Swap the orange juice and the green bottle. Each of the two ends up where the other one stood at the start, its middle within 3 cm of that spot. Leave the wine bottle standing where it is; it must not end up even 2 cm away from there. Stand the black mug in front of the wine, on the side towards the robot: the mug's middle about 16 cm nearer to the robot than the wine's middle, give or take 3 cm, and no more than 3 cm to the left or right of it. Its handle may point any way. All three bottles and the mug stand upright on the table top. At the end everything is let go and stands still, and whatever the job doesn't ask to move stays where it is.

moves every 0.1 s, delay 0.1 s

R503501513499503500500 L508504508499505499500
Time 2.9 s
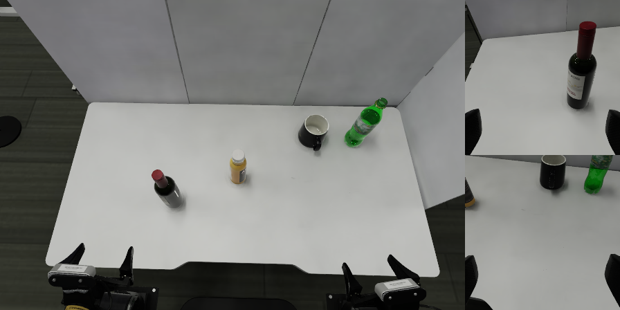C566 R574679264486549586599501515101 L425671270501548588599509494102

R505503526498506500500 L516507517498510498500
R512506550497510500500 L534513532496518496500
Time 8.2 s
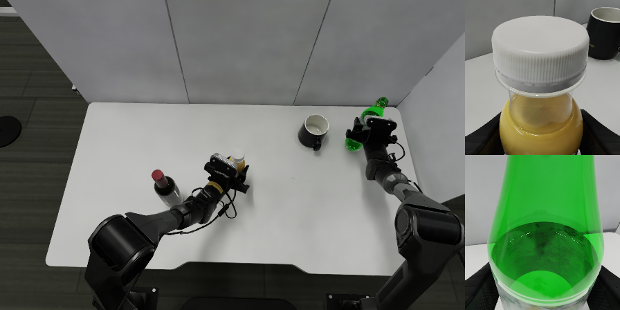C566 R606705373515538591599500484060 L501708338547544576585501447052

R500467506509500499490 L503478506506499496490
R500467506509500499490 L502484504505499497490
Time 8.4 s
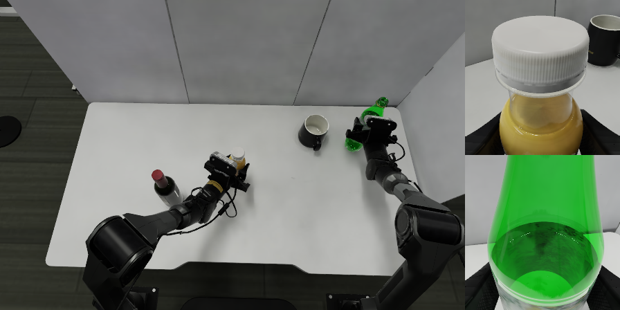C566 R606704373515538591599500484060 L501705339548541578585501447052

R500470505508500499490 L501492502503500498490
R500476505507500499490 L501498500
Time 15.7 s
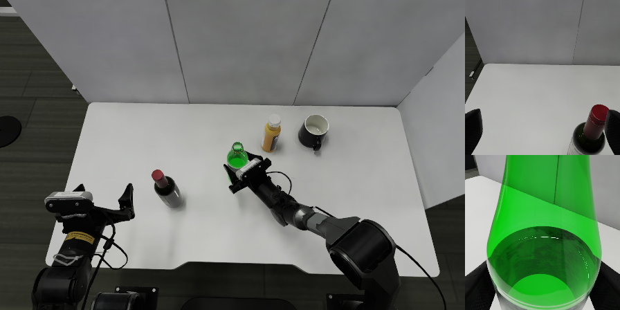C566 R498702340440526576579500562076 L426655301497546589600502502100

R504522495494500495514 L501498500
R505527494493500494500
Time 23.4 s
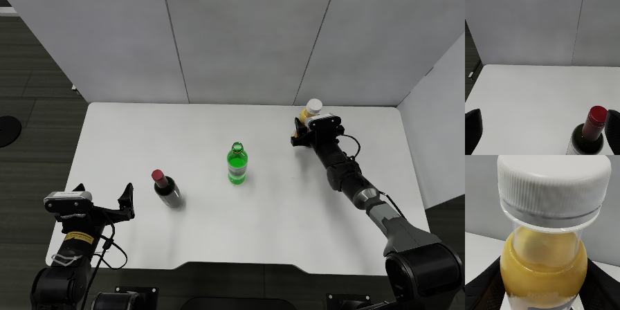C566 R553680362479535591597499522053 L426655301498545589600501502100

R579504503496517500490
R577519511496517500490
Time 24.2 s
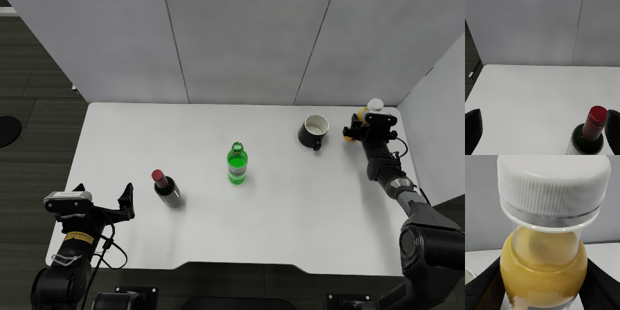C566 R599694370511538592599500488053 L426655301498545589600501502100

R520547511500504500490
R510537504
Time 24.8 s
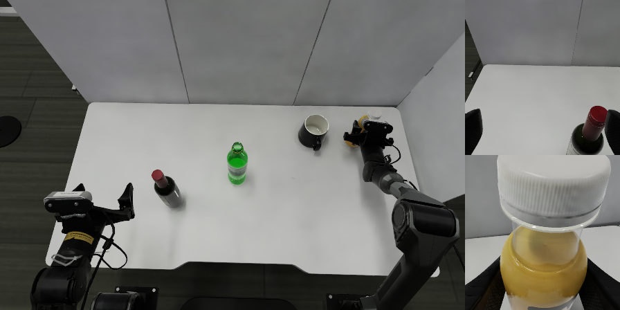C566 R606710374515538591599500483053 L426655301498545589600501502100

R502510498499500500540
R502510498498500501540
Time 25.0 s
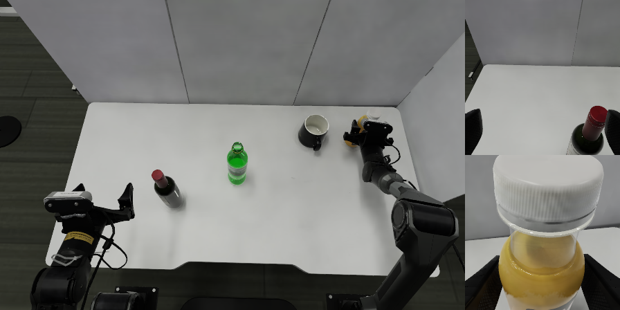C566 R606709375516535592599500483069 L426655301498545589600501502100

R501516495495500501522
R501520493493500501506
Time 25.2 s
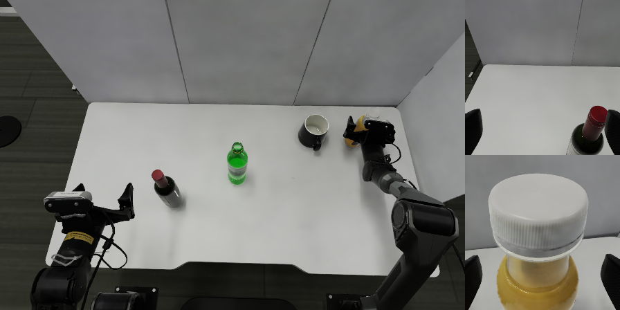C566 R607707376516532593599499483097 L426655301498545589600501502100

R501521493493500501500
R501520493493500501500
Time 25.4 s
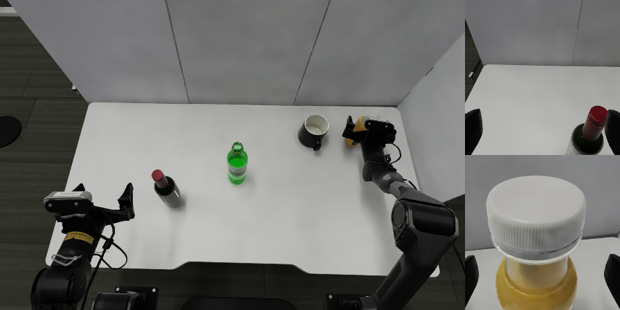C566 R607707376516532593599499483100 L426655301498545589600501502100

R501518494494500501500
R501515495496501501500
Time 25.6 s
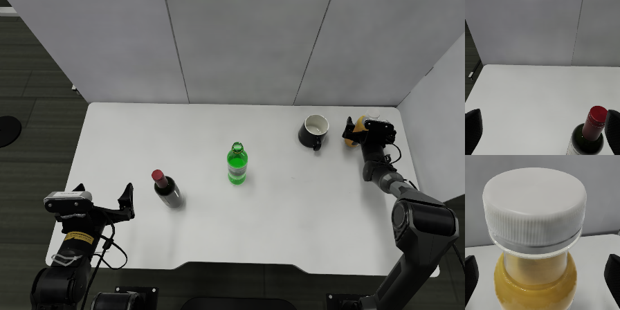C566 R607709375516535592599499483100 L426655301498545589600501502100

R500511496497501501500
R500507498
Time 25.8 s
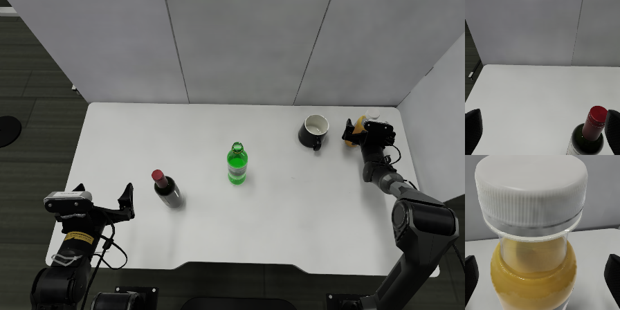C566 R607711374516537592599499483100 L426655301498545589600501502100

R500503499
hold
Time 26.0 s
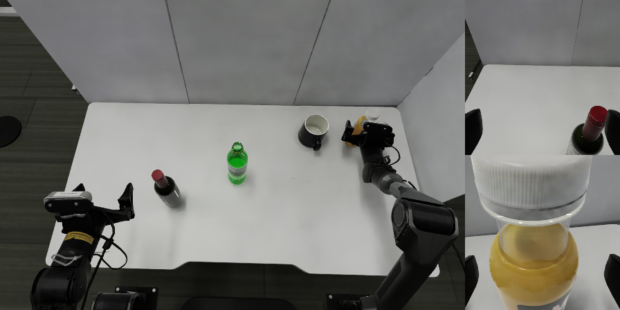C566 R607712374516538591599499483100 L426655301498545589600501502100

hold
hold
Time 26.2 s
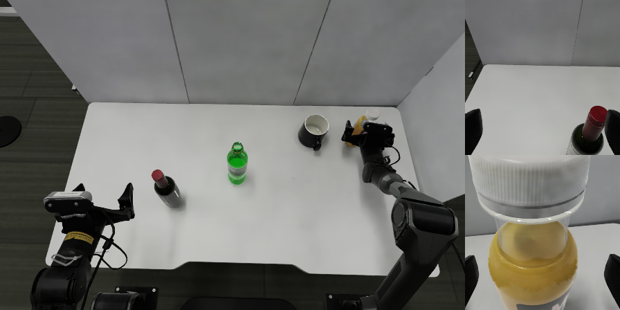C566 R607712374516538591599500483100 L426655301498545589600501502100

hold
hold
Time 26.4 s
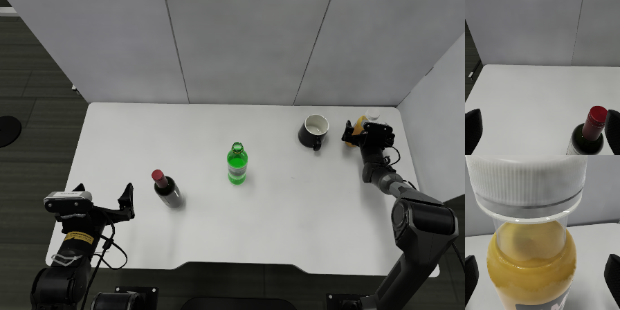C566 R607712374516538591598500483100 L426655301498545589600501502100

R498495491
R497491482
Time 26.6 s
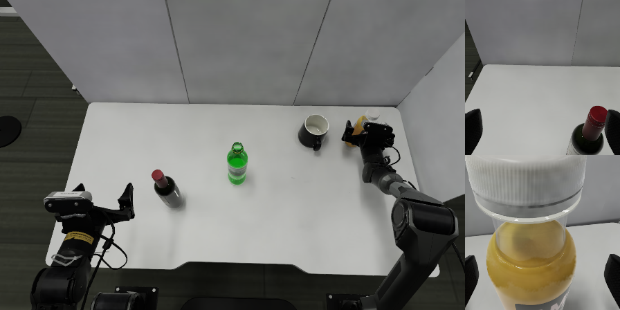C566 R607712373516538591598500483100 L426655301498545589600502502100

R491482467498498500500
R487470459497497500500
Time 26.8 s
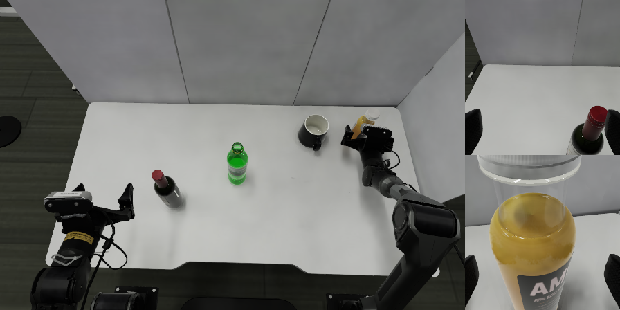C566 R606713369516541590598500483100 L426655301498545589600502502100

R477470466490495500500
R468477475482492501500
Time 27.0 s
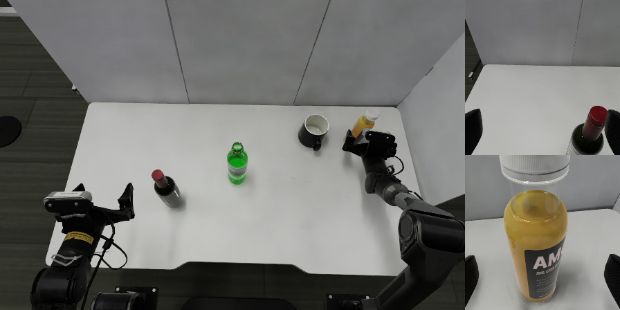C566 R604708362515543589599500483100 L426655301498545589600502502100

R458484484475489501500
R455486488471488500500
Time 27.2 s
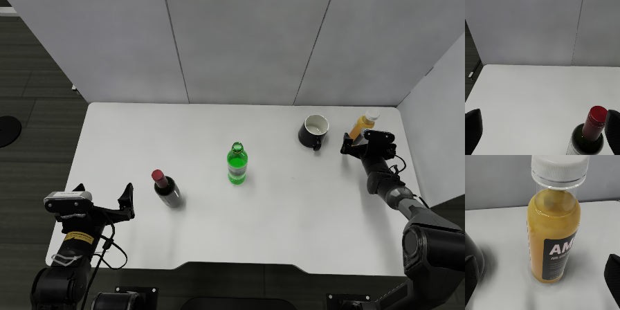C566 R598706358510554584599500488100 L426655301498545589600502502100

R451486499471487499500
R447487508471485498500
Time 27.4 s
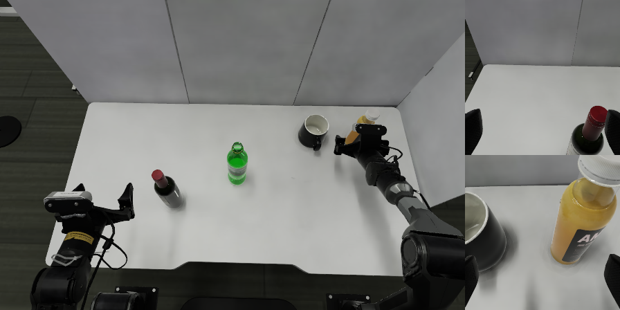C566 R591704357504567574600499495100 L426655301498545589600502502100

R446495513473485498500
R448507513473486497500
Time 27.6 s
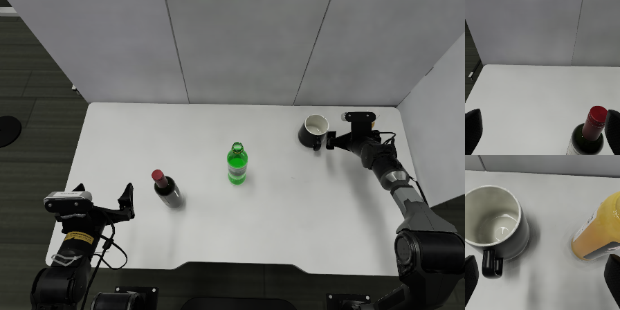C566 R582702360499578563600499504100 L426655301498545589600502502100

R462520509480490498500
R476527505487494498500
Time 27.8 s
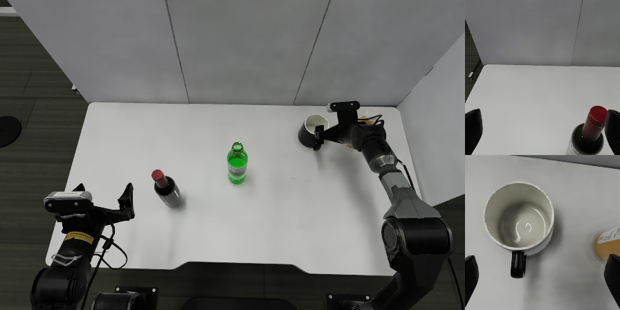C566 R574704363495586551599500511100 L426655301498545589600502502100

R489519503494497499500
R496507503
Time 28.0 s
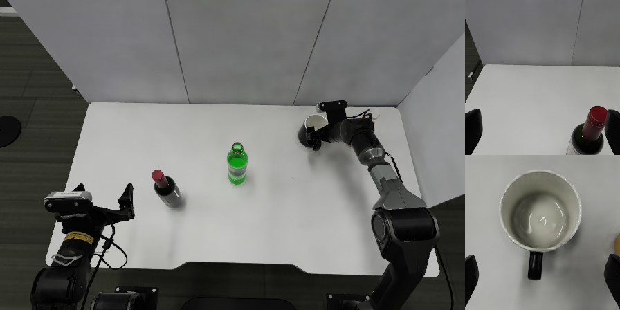C566 R570709363493590543599500515100 L426655301498545589600502502100

R498497503
R499493504
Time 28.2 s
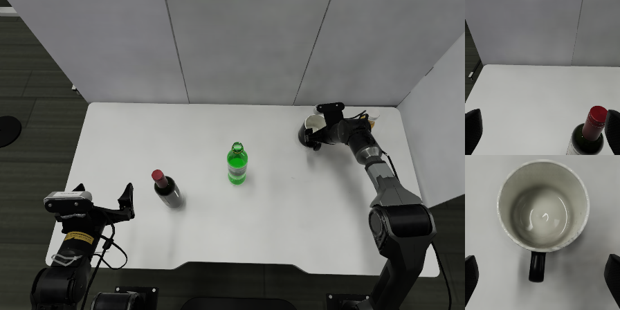C566 R569711363493591542599500515100 L426655301498545589600502502100

R500494503
R500495502
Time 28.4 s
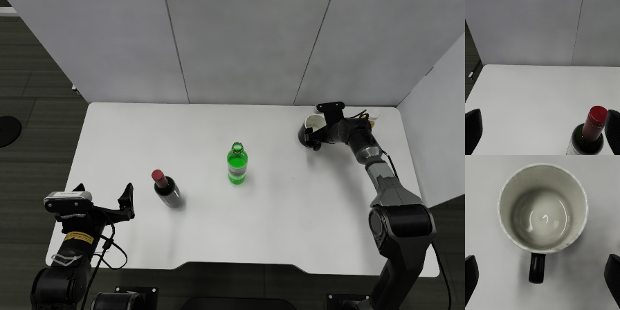C566 R569710364493590542599500515100 L426655301498545589600502502100

R500497501
R500498501
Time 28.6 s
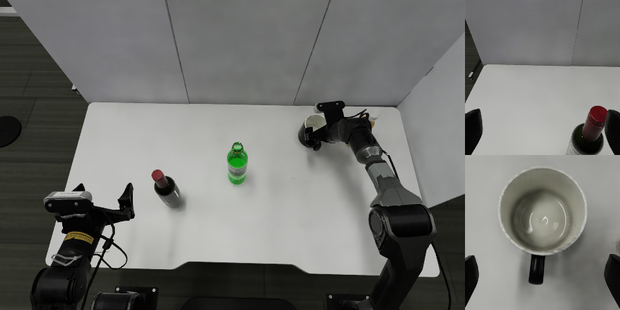C566 R569710364493590543599500515100 L426655301498545589600502502100

hold
hold
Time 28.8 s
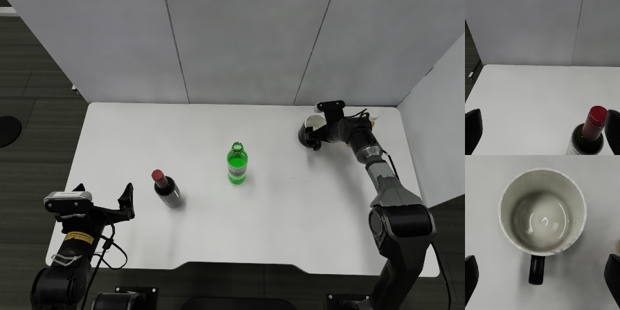C566 R569710364493590543599500515100 L426655301498545589600502502100

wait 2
R500509504
R499518509
R497529520
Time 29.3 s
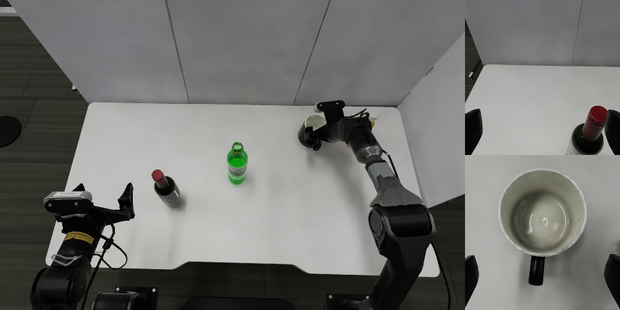C566 R569711365493590543599500515100 L426655301498545589600502502100

R495535529
R495528529
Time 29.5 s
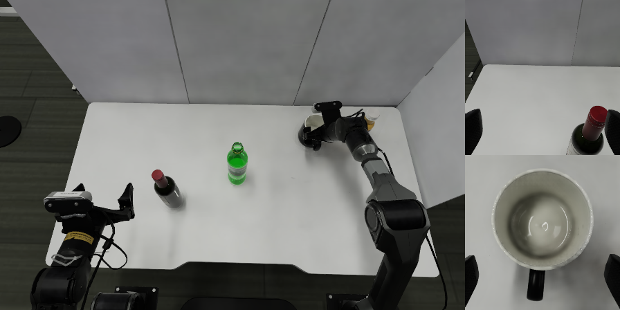C566 R569716368493591542599500515100 L426655301498545589600502502100

R495519525
R496509518
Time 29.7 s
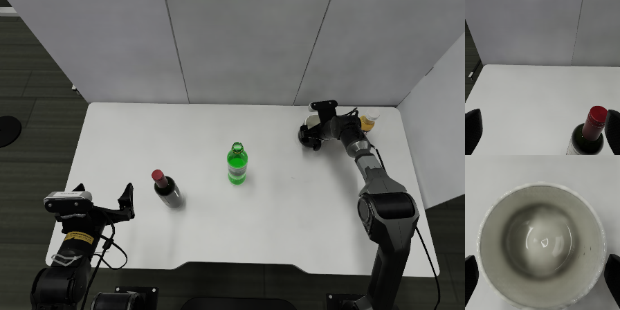C566 R569720371493591542599500515100 L426655301498545589600502502100

R497504511
R498502505
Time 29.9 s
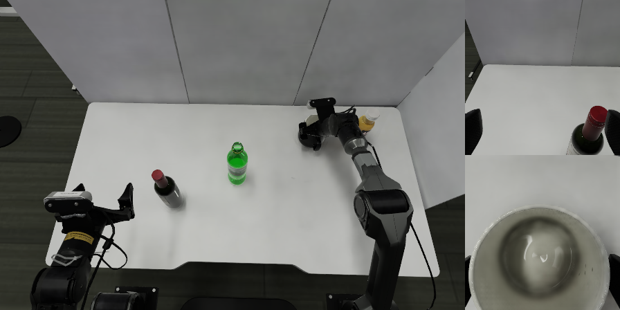C566 R568722376493590543599500515100 L426655301498545589600502502100

R498502501
R498502500500500500460
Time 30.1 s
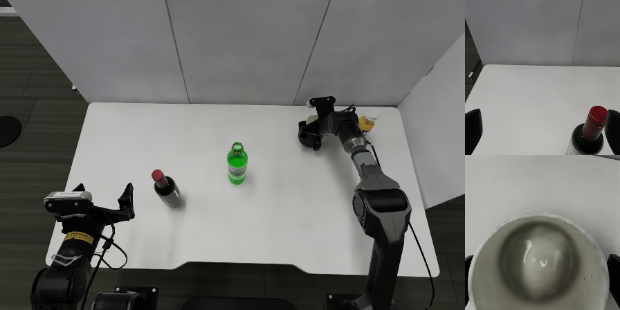C566 R568722377493590543599500515100 L426655301498545589600502502100

R498503499500500500460
R499503499500500500460
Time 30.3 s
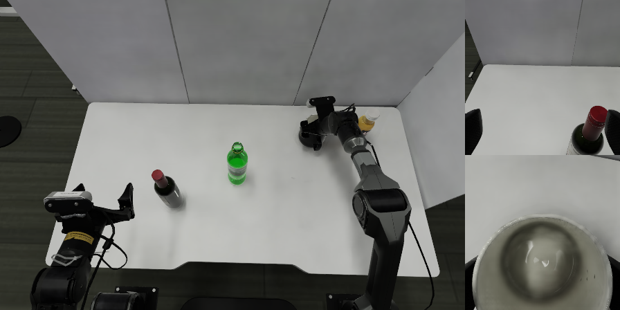C566 R568722377493590543599500515087 L426655301498545589600502502100

R499503499500500500460
R499503499500500500460
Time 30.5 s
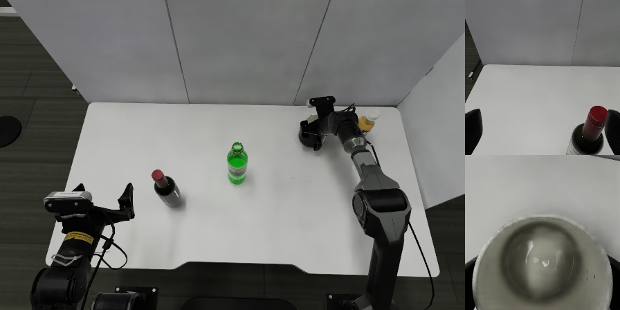C566 R568722377493590543599500515087 L426655301498545589600502502100

R499503499
R499502499
R499498500
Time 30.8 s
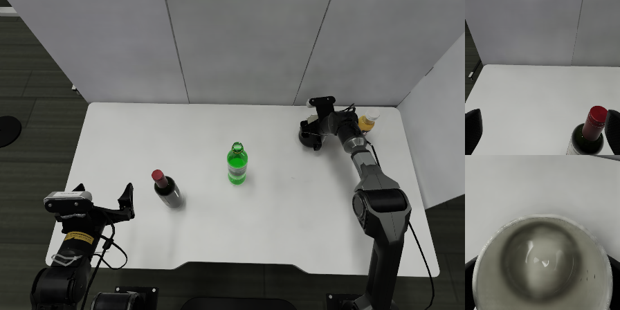C566 R568722377493590543599500515087 L426655301498545589600502502100

R499494500
R499485499
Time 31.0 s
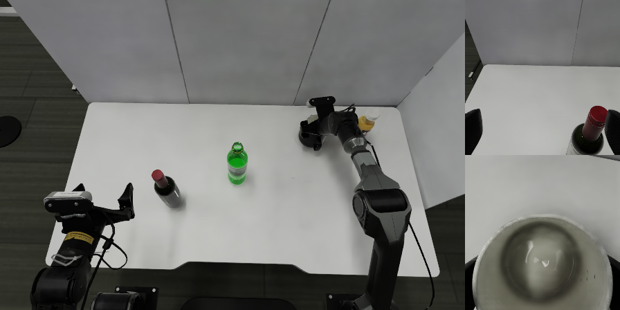C566 R568722377493590543599500515087 L426655301498545589600502502100

R499477499
R499472500
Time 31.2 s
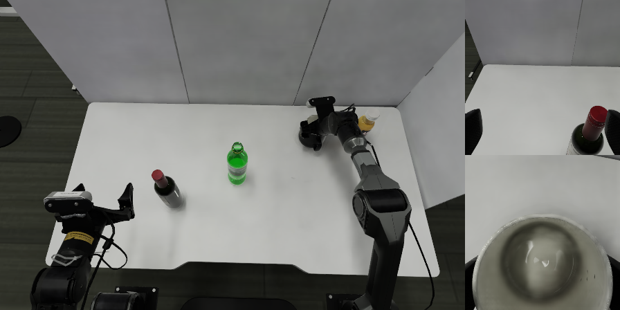C566 R568722376493590542599500515087 L426655301498545589600502502100

R500467502
R500468505503500500490
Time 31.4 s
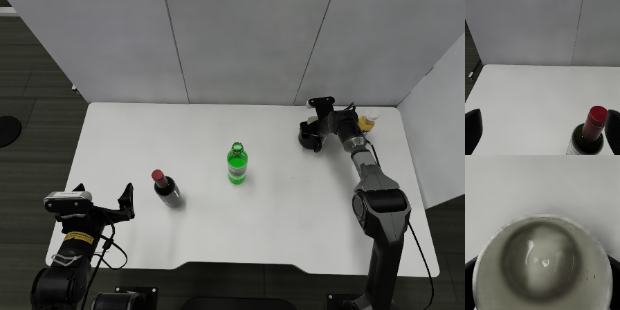C566 R568721375493592539599500516087 L426655301498545589600502502100

R501471507505500501490
R501474508506501501490
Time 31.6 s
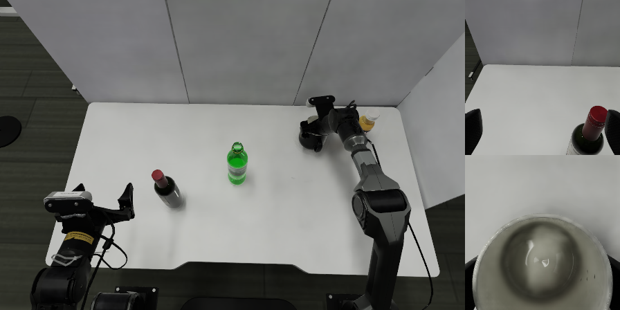C566 R567720374493592538599501516087 L426655301498545589600502502100

R501475508506501501490
R501475508506501501490
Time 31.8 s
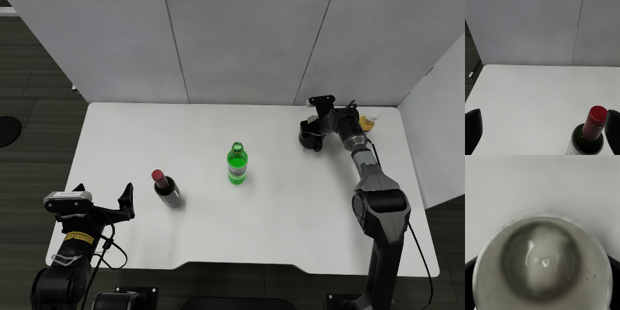C566 R567720374493592538599501516087 L426655301498545589600502502100

R501475508506501501490
R501478507505500501490
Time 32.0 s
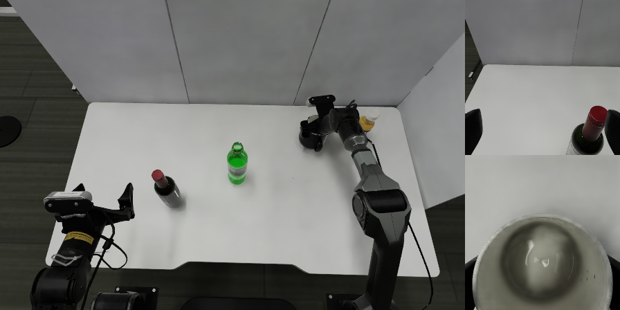C566 R567719375493592539599501516087 L426655301498545589600502502100

R501483506504500500490
R501491503
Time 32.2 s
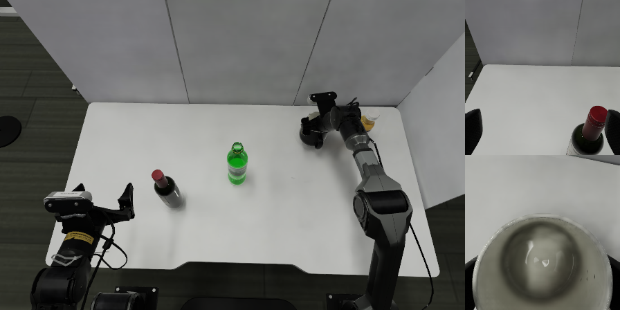C566 R567715376493591542599500516087 L426655301498545589600502502100

R501498500
R501502499
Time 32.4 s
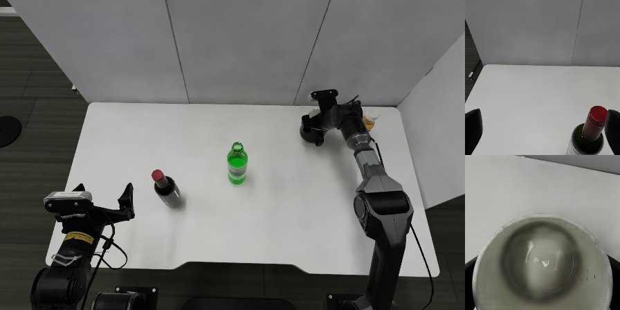C566 R567713377493590543599500516087 L426655301498545589600502502100

R501502499
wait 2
R496501492500499500490
R492501484500497500490
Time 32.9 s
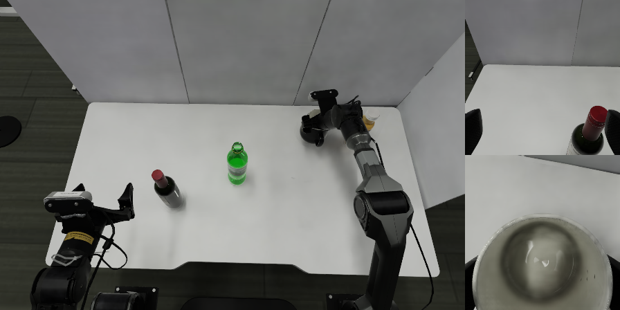C566 R568713376493590543599500516087 L426655301498545589600502502100

R482501468500493500490
R472500456501490500490
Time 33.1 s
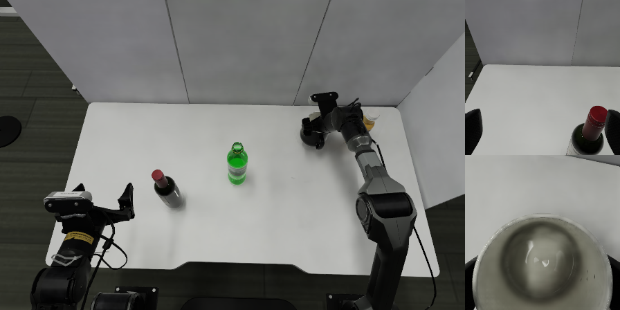C566 R567713373493591542599500517087 L426655301498545589600502502100

R463498447501487501490
R457497442502486501490
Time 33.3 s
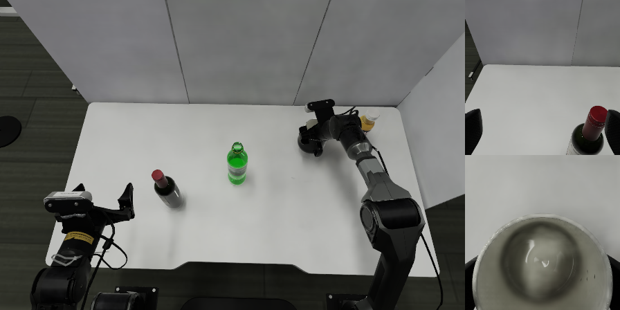C566 R563713365491591541597499522087 L426655301498545589600502502100

R455497441502485501490
R454497442502485501490
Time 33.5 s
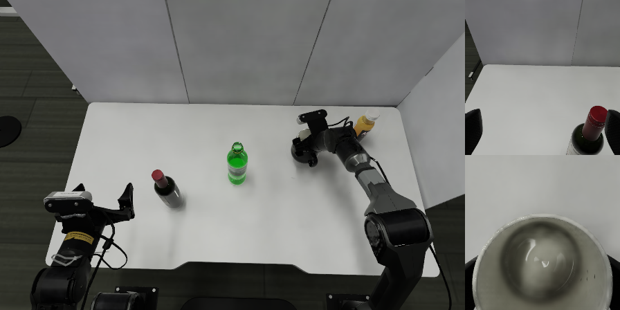C566 R556712355488591540595499530087 L426655301498545589600502502100

R452497443501484501490
R451497444501484501490
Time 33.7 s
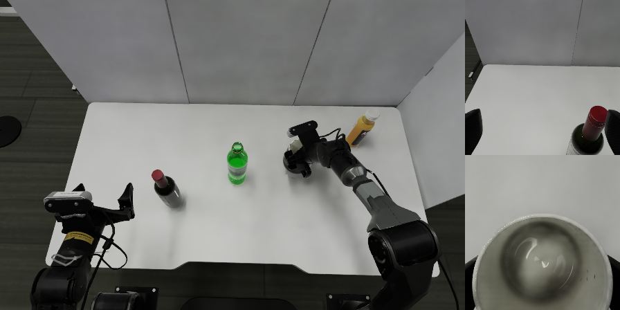C566 R548711345484590540592499539087 L426655301498545589600502502100

R449498446500483501490
R448498446500483501490
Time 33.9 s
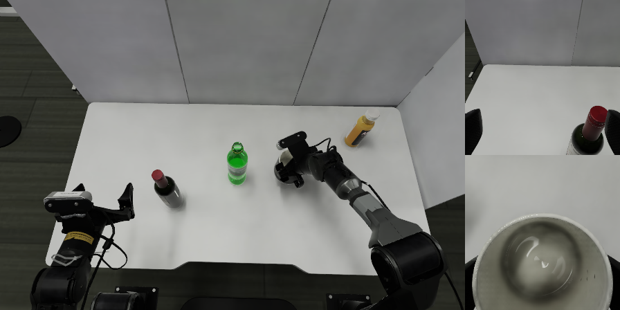C566 R539709336480590538588499547087 L426655301498545589600502502100

R446498448500483501490
R444498449500484501490
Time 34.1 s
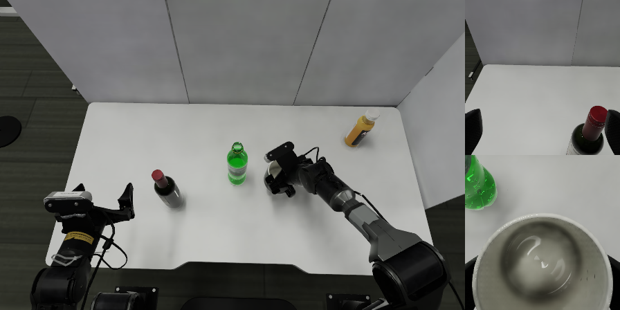C566 R530708328476590536583499556087 L426655301498545589600502502100

R443498452500484501490
R442499454500485501490
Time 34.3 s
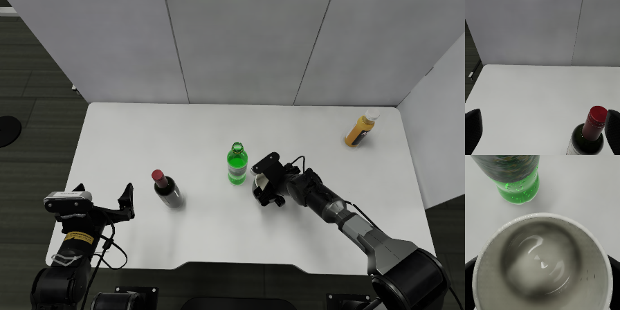C566 R520707320472590534577500564087 L426655301498545589600502502100

R441499456499485500490
R439499458499486500490
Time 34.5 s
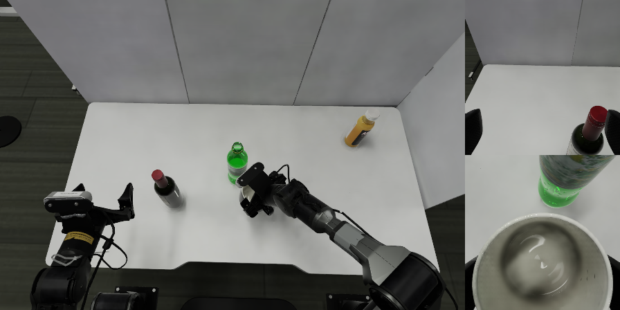C566 R510706312469590531570500571087 L426655301498545589600502502100

R437500461499487500490
R437504462499487499490
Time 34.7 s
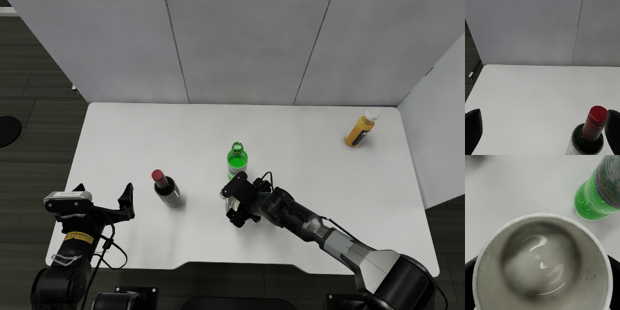C566 R499705306465589529564500577087 L426655301498545589600502502100

R437507463499487498490
R437509463499487498490
